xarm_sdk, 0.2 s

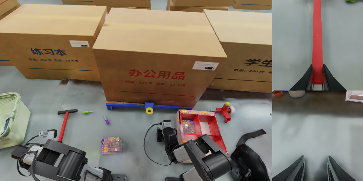R 304 -100 14, 81 15 -57, 16 -99 -3, 41. L 163 502 60, 63 6 -78, 18 -98 7, 16. Camera -57 55 863, 62 2 -79, 5 -100 1
right.set_servo_cartesian([304.0, -99.8, 13.5, -176.8, -54.9, 6.4])
right.set_gripper_position(355)
left.set_servo_cartesian([163.3, 501.5, 60.2, 175.1, -38.7, 13.2])
left.set_gripper_position(137)

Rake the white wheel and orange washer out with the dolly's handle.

right.set_servo_cartesian([306.0, -95.6, 18.3, -174.5, -56.0, 5.5])
right.set_gripper_position(347)
left.set_servo_cartesian([155.0, 487.3, 99.1, 176.9, -42.5, 9.6])
left.set_gripper_position(0)
